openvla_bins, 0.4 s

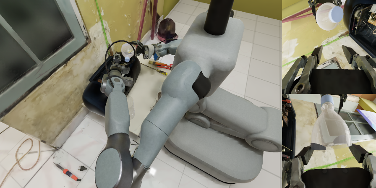R -97 -310 917, -87 11 -49, 36 -55 -75, 89. L -155 -229 822, -11 -69 71, -36 70 62, 55. Camera 921, 0 -54 -84

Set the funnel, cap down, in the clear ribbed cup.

134 163 101 162 115 121 141 93 149 104 128 120 115 140
